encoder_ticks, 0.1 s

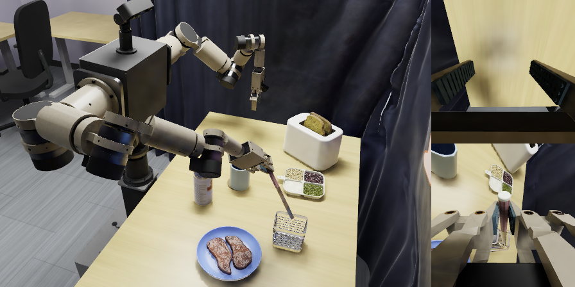R joints 10 75 139 64 -23 17 -108, 565 -106 252, 40 60 -70, 80 15 58, 12. L joints -138 -67 122 -117 -56 131 -58, 387 442 175, 0 -3 -100, 2 -100 3, 76. Camera 706 -1010 968, -28 78 -56, 94 34 0
2165,2906,3628,2775,1791,2239,824,12,481,1288,3440,722,1416,3537,1390,76

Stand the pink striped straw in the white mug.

2185,2908,3622,2780,1794,2247,836,5,481,1288,3440,722,1416,3537,1390,76
